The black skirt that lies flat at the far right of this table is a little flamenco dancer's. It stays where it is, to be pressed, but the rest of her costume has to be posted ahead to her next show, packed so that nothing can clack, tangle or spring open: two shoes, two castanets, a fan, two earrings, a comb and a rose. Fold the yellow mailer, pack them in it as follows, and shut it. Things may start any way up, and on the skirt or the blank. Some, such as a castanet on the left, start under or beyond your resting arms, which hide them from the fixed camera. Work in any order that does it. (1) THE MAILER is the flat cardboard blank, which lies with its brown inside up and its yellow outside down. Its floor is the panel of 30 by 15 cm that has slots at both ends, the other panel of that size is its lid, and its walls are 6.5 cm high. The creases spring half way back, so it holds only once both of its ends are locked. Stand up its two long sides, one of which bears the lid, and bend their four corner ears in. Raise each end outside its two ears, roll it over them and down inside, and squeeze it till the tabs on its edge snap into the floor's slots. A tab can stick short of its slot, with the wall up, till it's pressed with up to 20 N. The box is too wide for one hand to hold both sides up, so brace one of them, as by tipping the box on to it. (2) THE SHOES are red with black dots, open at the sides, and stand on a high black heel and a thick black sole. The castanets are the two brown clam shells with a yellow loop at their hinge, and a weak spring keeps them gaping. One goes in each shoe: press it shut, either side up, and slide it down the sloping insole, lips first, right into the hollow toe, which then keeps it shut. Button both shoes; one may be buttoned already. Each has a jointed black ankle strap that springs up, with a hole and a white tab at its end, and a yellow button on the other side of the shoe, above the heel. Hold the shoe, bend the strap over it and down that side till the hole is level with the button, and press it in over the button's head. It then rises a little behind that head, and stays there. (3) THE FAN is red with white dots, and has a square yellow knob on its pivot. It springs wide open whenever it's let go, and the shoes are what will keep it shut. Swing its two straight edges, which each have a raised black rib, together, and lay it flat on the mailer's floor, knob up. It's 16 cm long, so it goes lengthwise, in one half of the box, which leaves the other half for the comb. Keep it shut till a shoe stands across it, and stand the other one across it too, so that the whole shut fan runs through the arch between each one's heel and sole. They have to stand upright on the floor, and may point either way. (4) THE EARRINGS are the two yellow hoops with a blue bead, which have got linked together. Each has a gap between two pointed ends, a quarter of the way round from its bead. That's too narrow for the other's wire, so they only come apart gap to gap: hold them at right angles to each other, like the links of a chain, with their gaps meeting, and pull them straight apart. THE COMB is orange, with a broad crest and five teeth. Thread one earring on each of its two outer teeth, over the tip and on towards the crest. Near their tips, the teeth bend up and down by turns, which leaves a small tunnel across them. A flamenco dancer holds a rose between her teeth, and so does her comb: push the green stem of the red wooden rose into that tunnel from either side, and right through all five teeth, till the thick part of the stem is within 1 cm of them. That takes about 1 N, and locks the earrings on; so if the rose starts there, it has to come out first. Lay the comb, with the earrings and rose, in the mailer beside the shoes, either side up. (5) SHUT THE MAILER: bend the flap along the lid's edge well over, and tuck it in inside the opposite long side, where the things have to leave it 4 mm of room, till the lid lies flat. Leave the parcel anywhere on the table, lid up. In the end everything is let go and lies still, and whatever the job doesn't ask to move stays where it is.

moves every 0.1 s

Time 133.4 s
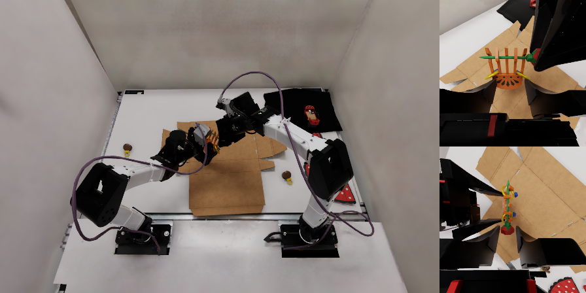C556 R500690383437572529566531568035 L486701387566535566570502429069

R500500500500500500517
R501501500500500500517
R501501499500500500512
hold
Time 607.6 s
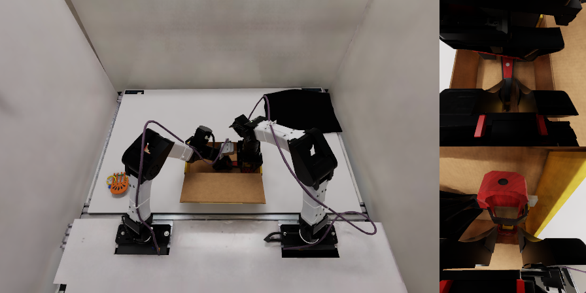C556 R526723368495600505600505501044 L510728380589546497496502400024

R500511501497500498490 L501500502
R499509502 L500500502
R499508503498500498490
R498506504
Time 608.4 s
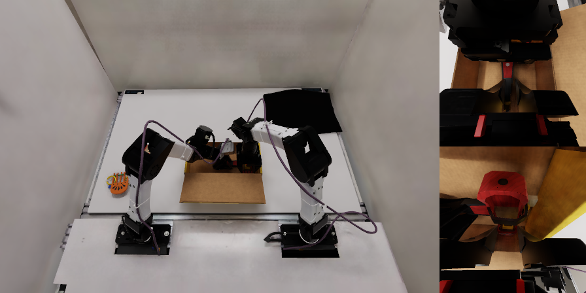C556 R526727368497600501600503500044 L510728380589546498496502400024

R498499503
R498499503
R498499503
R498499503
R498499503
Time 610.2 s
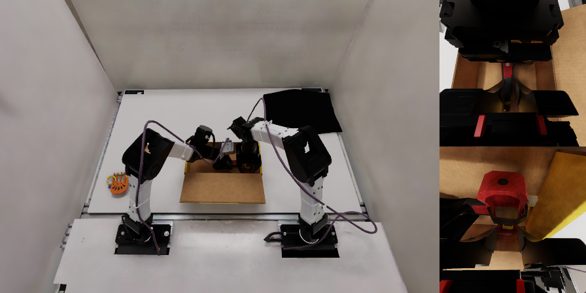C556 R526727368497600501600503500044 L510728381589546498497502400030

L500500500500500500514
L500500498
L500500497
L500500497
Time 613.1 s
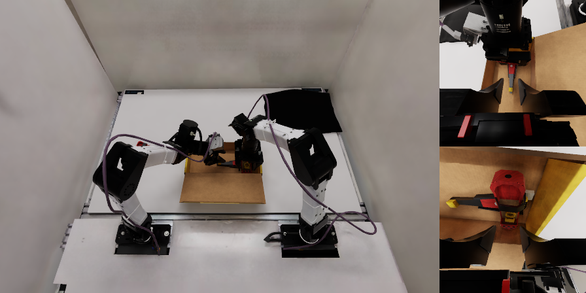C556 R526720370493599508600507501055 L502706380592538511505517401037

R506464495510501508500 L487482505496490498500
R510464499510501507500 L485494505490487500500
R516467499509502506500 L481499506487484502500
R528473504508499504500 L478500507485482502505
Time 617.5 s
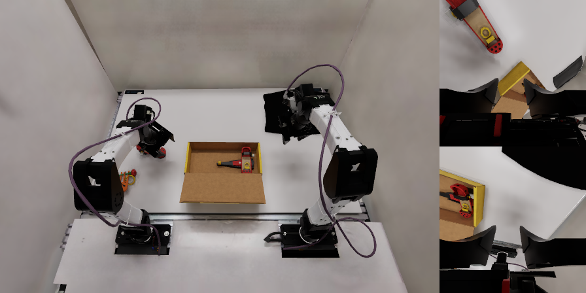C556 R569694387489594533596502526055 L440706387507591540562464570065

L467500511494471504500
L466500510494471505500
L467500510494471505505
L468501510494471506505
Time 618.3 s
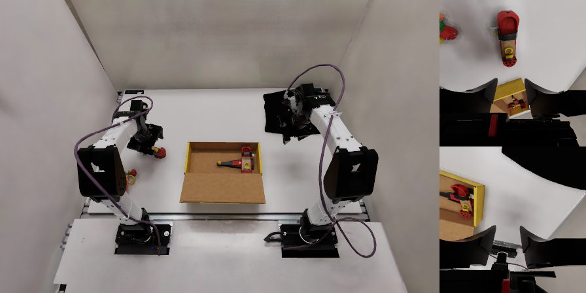C556 R569694387489593534597501526055 L429709389490596525529479593069

L490509511499493502500
L492508513500495502500
L493508513500496502500
L493508514501497502500
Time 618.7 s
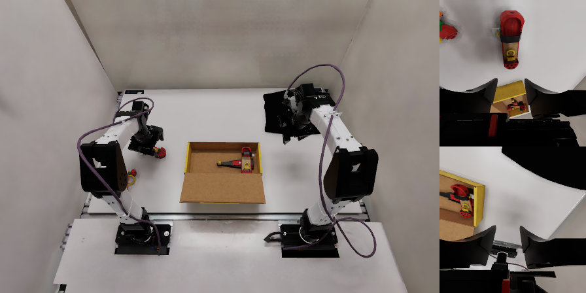C556 R569694387489593534597501526055 L429712389490597521527483595069

L494507515502497501500
L495507515502497501500
L495505516503497501500
L495503516503497501500
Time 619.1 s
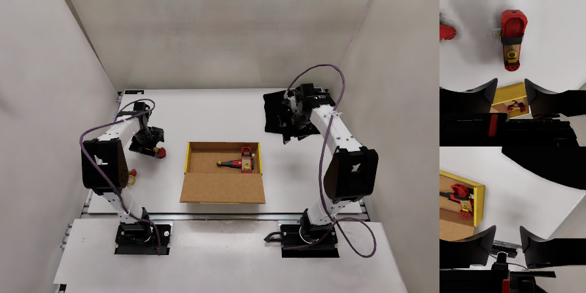C556 R569694387489593534597501526055 L429715389490598518527485595069

L495500516504498501500
L494498516505498501500
L494498515505498501500
L494499515505497501500
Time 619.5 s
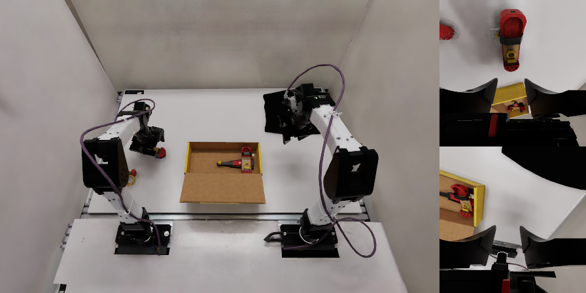C556 R569694387489593534597501526055 L429715390491598518527485595069

L494499514504497501500
L494499514504497502500
L494499514504497502500
L493499514504497502500
L493499514504497502500
L493499514504498502500
L493499514504498502500
L493499514504497502500
L494503514503497502500
L494506515502498502500
L494508515
L494509516501498502500
L495508516
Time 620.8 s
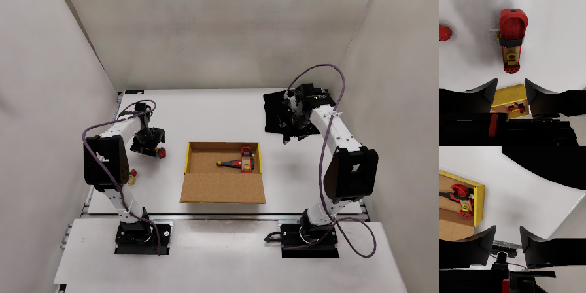C556 R569694387489593534597501526055 L429717390491598516527487595069

L495508517501498502500
L495506515502498502500
L495503515503498502500
L495501512503498502500
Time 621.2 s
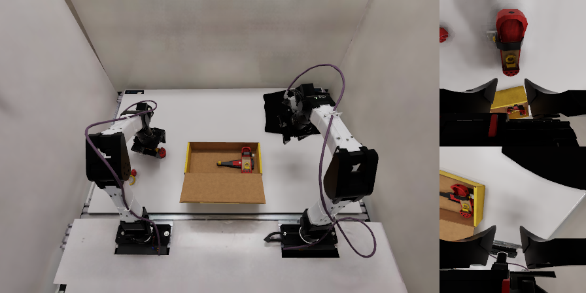C556 R569694387489593534597501526055 L429719391491599514527489596069

L495500512504498502500
L495500513504498502500
L495500512504498502500
L495500512504498502500
L495500512504498502500
L495500512504498502500
L495500512504498502500
L495500511503498502500
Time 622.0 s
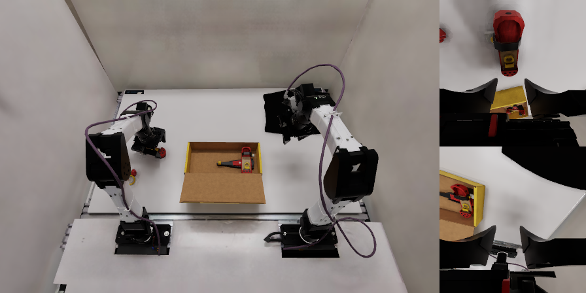C556 R569694387489593534597501526055 L429719392491598515527487596069

L495500509502499502500
L496500506
L496500503
L496500502
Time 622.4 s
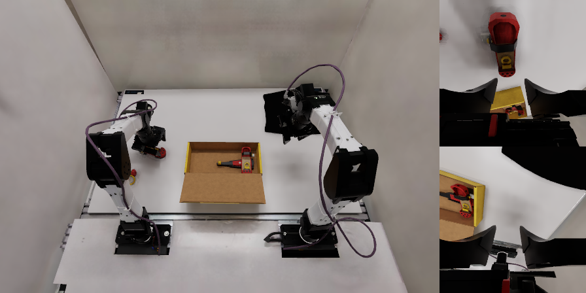C556 R569694387489593534597501526055 L429719394491598517527486595069

L496500502
L496500502
L496500502
L496500502
L497500501
L498500500
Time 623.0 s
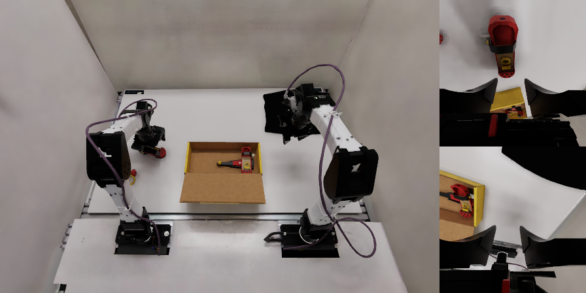C556 R569694387489593534597501526055 L429719394490598517527486595069

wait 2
L499506500498499500500
L499511500497499500500
L499514500496499500500
L499511500497500500500
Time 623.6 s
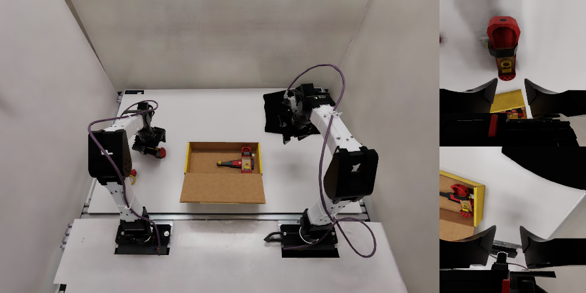C556 R569694387489593534597501526055 L429722394489598514526489596069

L499508500497500500500
L499506501
L499507501498500500500
L499509499497500500500
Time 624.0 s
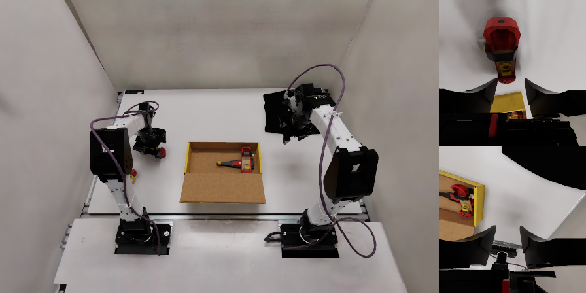C556 R569694387489593534597501526055 L428724395489599512526491596069

L499510499496500500500
L499507499
L499504499
L499501498
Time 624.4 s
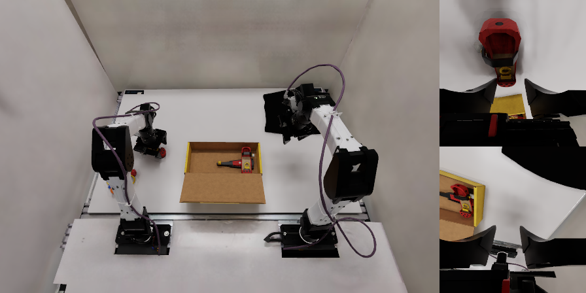C556 R569694387489593534597501526055 L428727395489599510526494596069

L499500498
L499500498
L499500498
L499500498
L499500498
L499500497
L500500497
L500500497
L500500497
L500500497
L500500497
L500500497
L500500497
L500500497499500500460
L500500497499500500460
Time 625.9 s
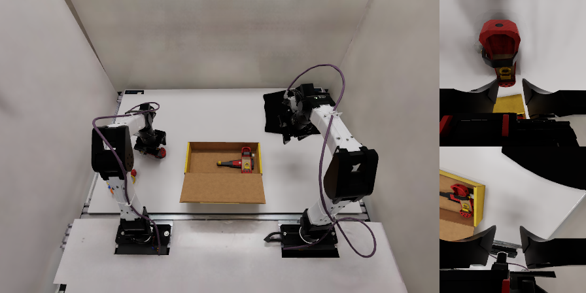C556 R569694387489593534597501526055 L428727395489599510526493596051

L500500498499500500460
L500501497499500500460
L500501497499500500460
L500501498499500500460
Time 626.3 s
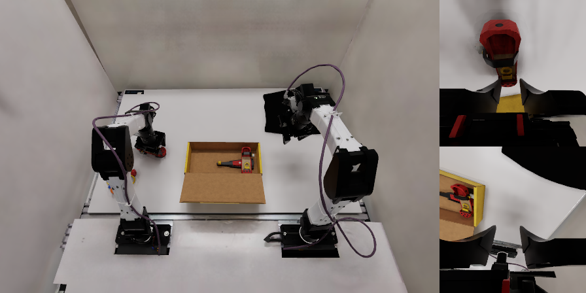C556 R569694387489593534597501526055 L428727395489599510526493596044

L500501497
L500501497
L500501497
L500501497
L500501497
L500501498
L500501498
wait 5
L500489499503500500490
L500477499507500500490
L502460498512500500490
L504444497517501500490
L508436494520503500490
L513437493521504500490
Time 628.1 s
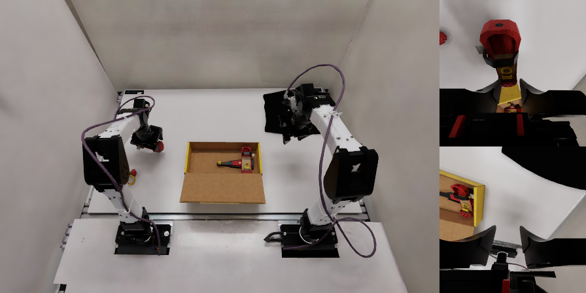C556 R569694387489593534597501526055 L428712395489596525526479594044

L523453489515509500490
L532467486510514500490
L541483484504520501490
L546493482500524502490
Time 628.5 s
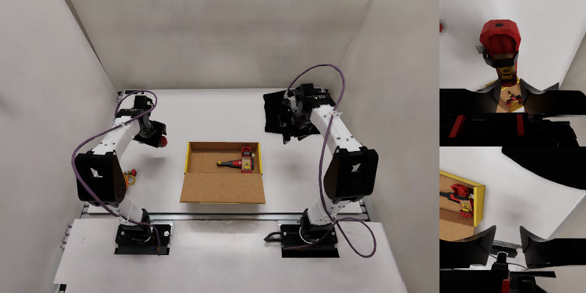C556 R569694387489593534597501526055 L435701392491593536534469589044

L534497485500519502490
L535497485500520502490
L536496485500521502490
L532496487500518502490
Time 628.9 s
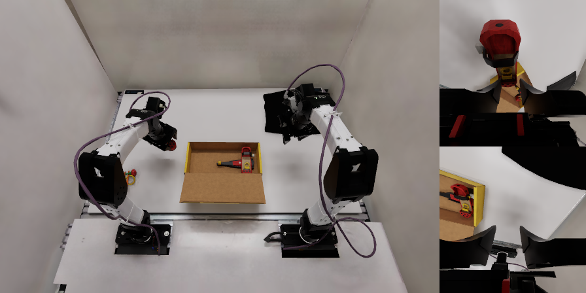C556 R569694387489593534597501526055 L447702387496594534553474580044

L538496486500521502490
L539495488500522502490
L533494492501519501490
L538494492501521501490
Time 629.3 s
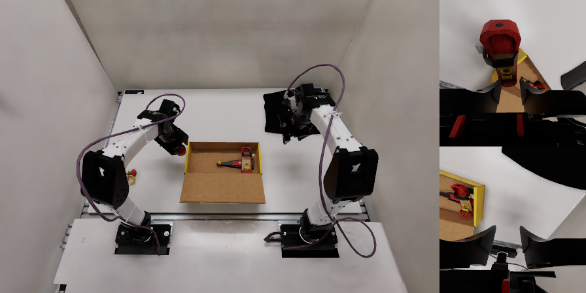C556 R569694387489593534597501526055 L457702382500595532569477569044

L541494492501522501490
L536495494501519501490
L541495492500521501490
L542495491500522501490
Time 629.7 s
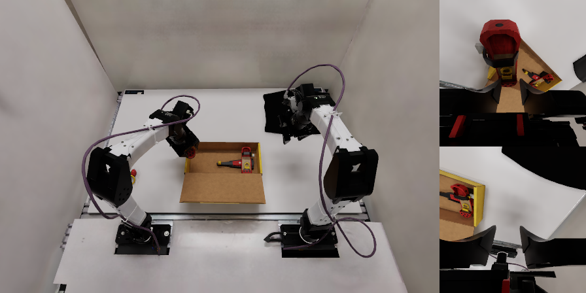C556 R569694387489593534597501526055 L467702379503595530581481556044

L535494494501519501490
L539495491501521501490
L541495489500522501490
L536495492501518500490
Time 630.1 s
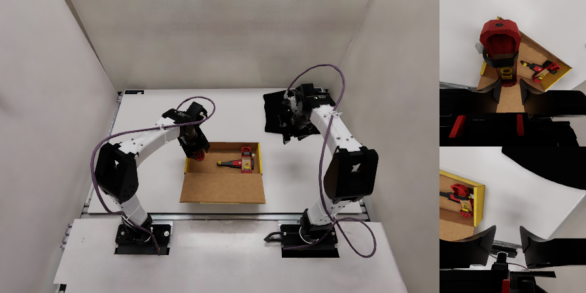C556 R569694387489593534597501526055 L477702376505596527590484540044

L541495490501520500490
L542496488501521500490
L537494491501518500490
L541495489501520500490
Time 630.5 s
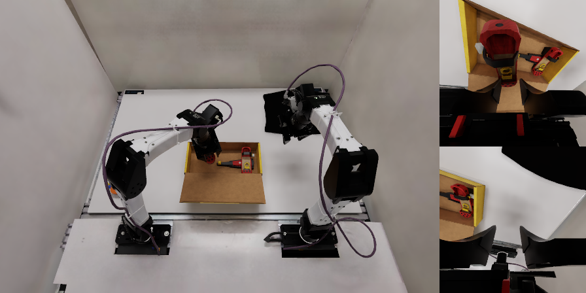C556 R569694387489593534597501526055 L487702372508596526596486523044

L541496487501520500490
L536495489501518499490
L536497490501517499490
L532498492501514499490
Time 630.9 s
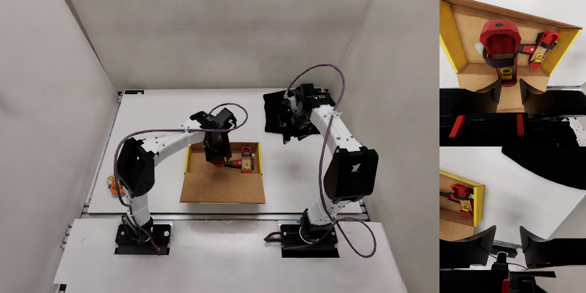C556 R569694387489593534597501526055 L497702369510597524599488508044

L532498494501513498490
L526499495501511498490
L522500496501509498490
L519500499501506497490
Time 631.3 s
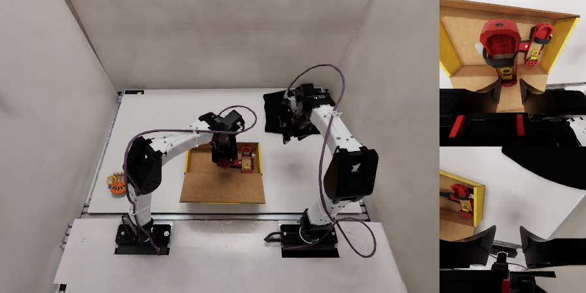C556 R569694387489593534597501526055 L502704368510597524599490500044

L518501501501505497490
L518501501501504496490
L519501502502504496490
L520500502502504495490
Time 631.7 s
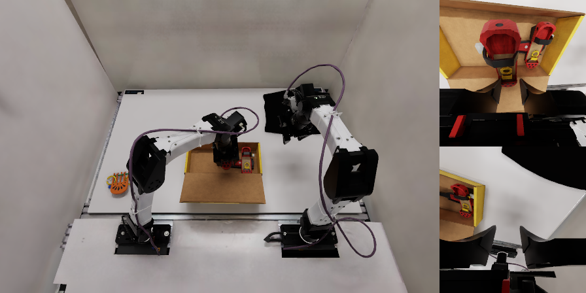C556 R569694387489593534597501526055 L503706368509597522600491499044

L522499504502504495490
L520497504503504494490
L519496503503504494490
L516494501503504494490
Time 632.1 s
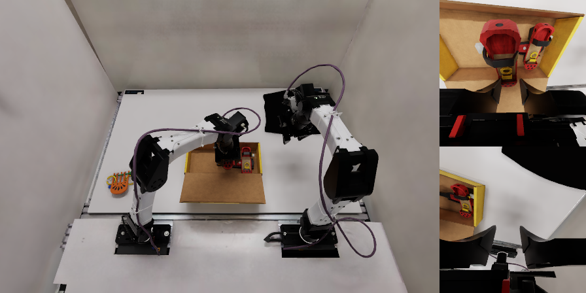C556 R569694387489593534597501526055 L504707369509597522600491499044

L516494501503503494490
L515494501503503494490
L515494501502503494490
L515494500502503495490
L515494500502503495490
L515494500502503495490
L514494500502503495490
L514494500502503495490
L513495501502503495490
L512495502502503495490
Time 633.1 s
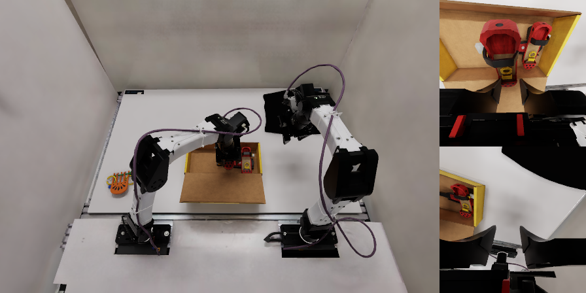C556 R569694387489593534597501526055 L505707369510597523600490498044

L512495502502502495490
L511495502502502495490
L511495502502502495490
L511495501502502496490
L511496501502502496490
L510496501502502496490
L510496501502502496490
L510496501502502496490
L510495501502502496490
L510496501502502496490
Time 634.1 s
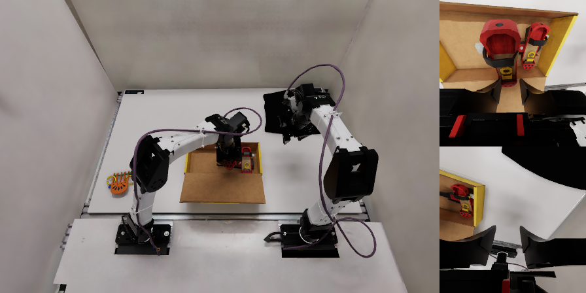C556 R569694387489593534597501526055 L506707369511597523599490497044

L509496501501502496490
L508496501501502496490
L507496501501502497490
L506496501501501497490
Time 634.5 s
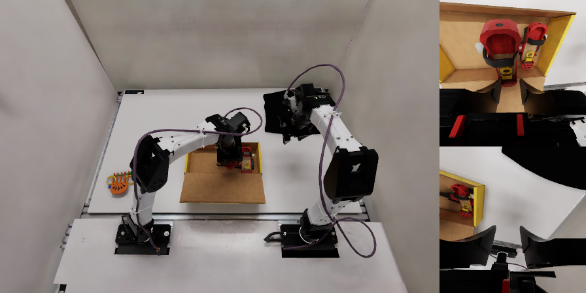C556 R569694387489593534597501526055 L506707369512597523599489497044

L506496501501501497490
L506496501501501497490
L506496501501501497490
L506496501501501497490
L506496501501501497490
L505496501
L503497500
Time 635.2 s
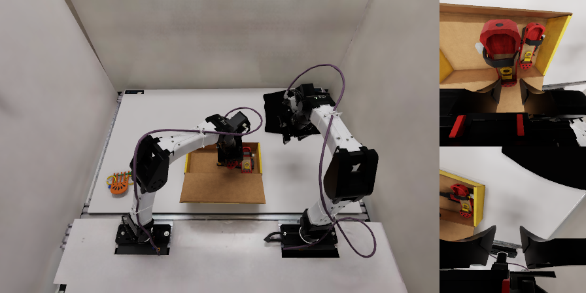C556 R569694387489593534597501526055 L507707369513596523599487496044

L502497500
L502497500
L501497500
L501497500
L501497500
L501497500
L503504500500501501490
L504511500498501502490
L504519500497501504490
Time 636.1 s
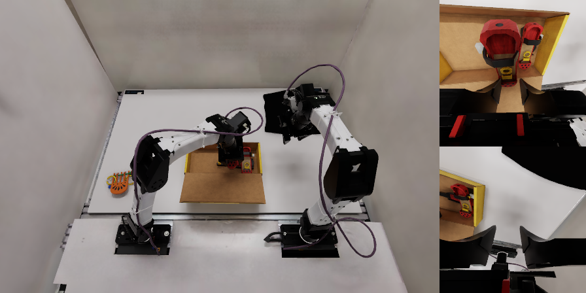C556 R569694387489593534597501526055 L508707369514596523599487496044

L502527500496500505490
L500524499496500505490
L499522499496500505490
L499519499497500504490
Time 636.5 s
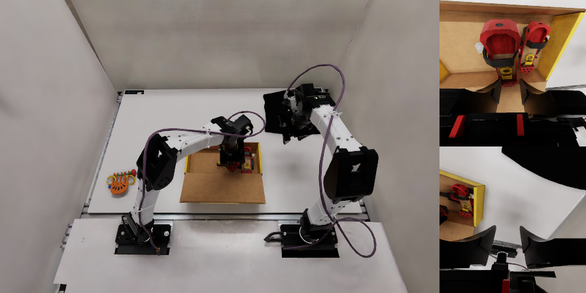C556 R569694387489593534597501526055 L509713370510597520599490496044

L499519500497500504490
L499516499497500504490
L499514499497500503490
L499513499498500503490
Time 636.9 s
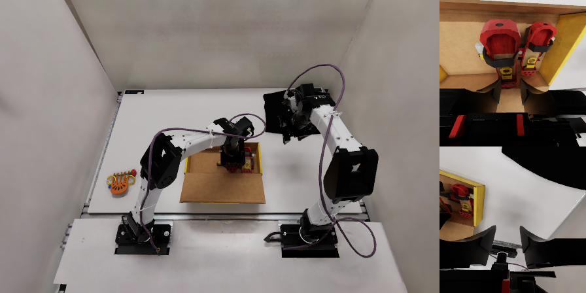C556 R569694387489593534597501526055 L509716370508598519600492496044

L499513499498500503490
L499515499497500504490
L499517499497500504490
L498514499497500504490
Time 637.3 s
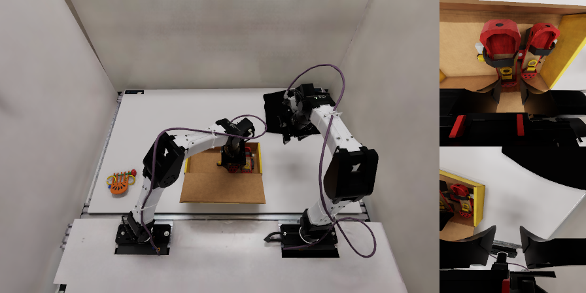C556 R569694387489593534597501526055 L510718370507598518600493496044

L497510497498500503490
L497506498
L497505498
L497505498
L497505498
L497505498
L497505498
L497505498
L497505498
L497505498
L497505498
L497505498
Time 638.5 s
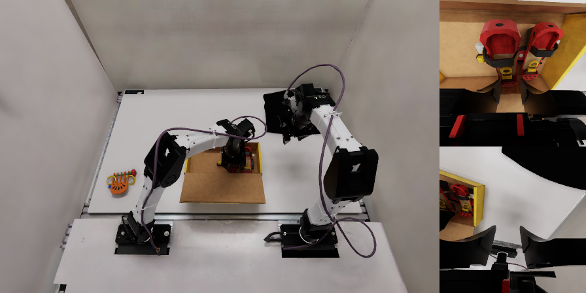C556 R569694387489593534597501526055 L509720370506598517600494496044

L497504498
L497503498
L498502498
L498501498
L498501498
L498501499
L497501499
L497501499
L497501499
L497501499
L497501499
L497501499
L497505499499500502490
L497509499498500503490
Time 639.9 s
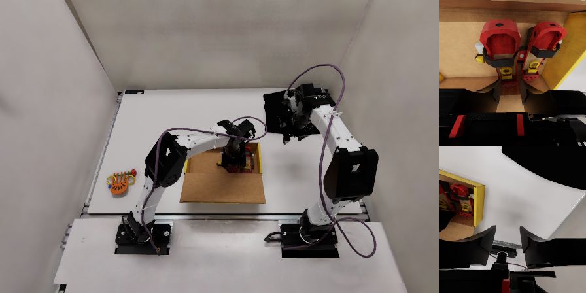C556 R569694387489593534597501526055 L509721370505599516600495496044

L498512499498500503490
L498509499498500503490
L499506500
L500504501499500501490
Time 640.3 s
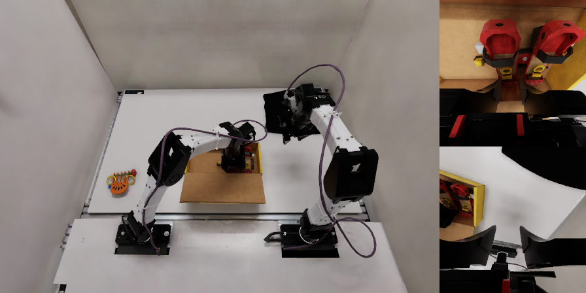C556 R569694387489593534597501526055 L509725369503599514600498496044

L500505501499500501490
L501506501
L501504502
L501502502
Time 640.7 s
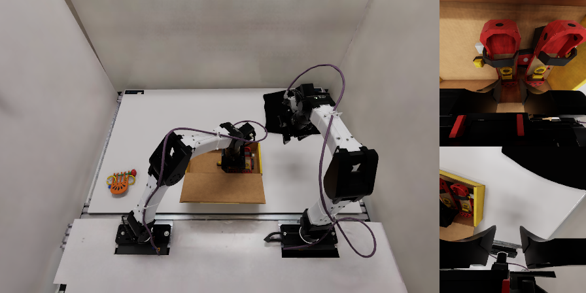C556 R569694387489593534597501526055 L509726369502599513600499495044

L501502502
L501502502
L501502502
L501502502
L501502501
L501502501
L501502501
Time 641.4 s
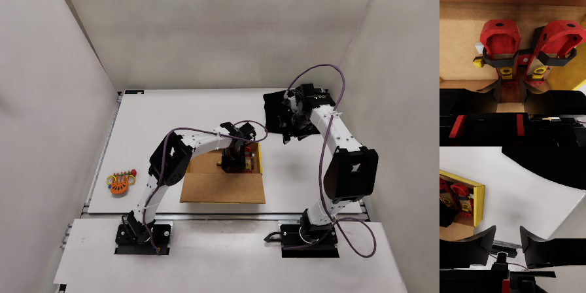C556 R569694387489593534597501526055 L509726369502599513600499495044

L501502501
L501502501
L501502501
L501502501
L501502500
L501502500
L501502500
L501502500
L501502500
L501502501
L501502501
L501502501500499501514
L501502500500499501511
L501502500500499500510
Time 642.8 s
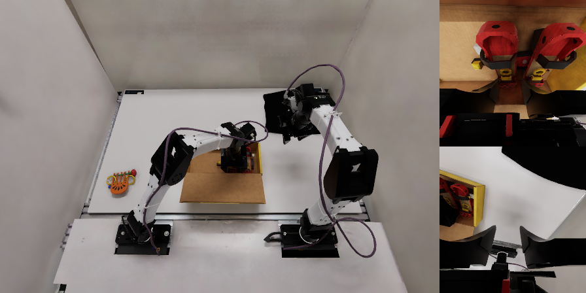C556 R569694387489593534597501526055 L509727369501599512600500495055

hold
L500494500
L499493500
L498486499502499498500
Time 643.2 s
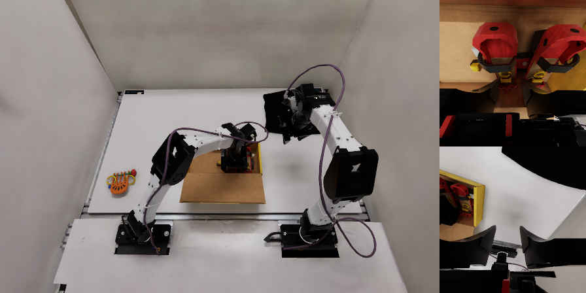C556 R569694387489593534597501526055 L509728370501599512600500495055

L498480499503499497500
L499473499504499496500
L498467498505499495500
L496451498507499492500
L493440497509499490500
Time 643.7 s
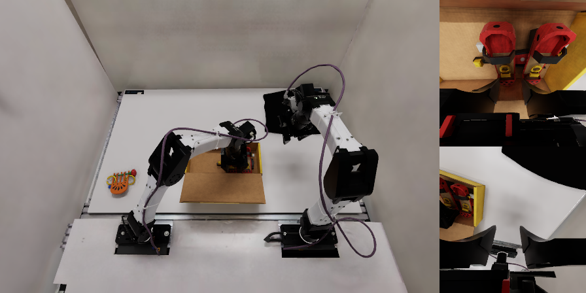C556 R569694387489593534597501526055 L510722370505599515600496495055

L489435497510499488500
L486436496511499488500
L473453494507501493500
L461470494504504497500
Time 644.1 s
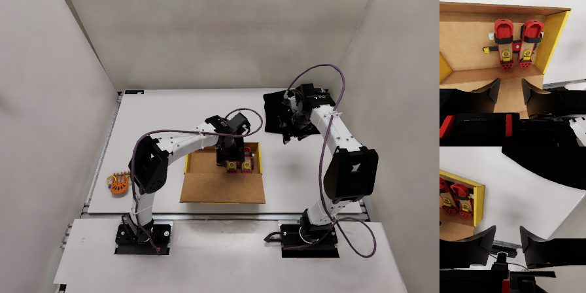C556 R569694387489593534597501526055 L506706368515596524599486494055

L455483495502506501500
L450491493501507503506
L452491492501509502506
L450490489502509501505
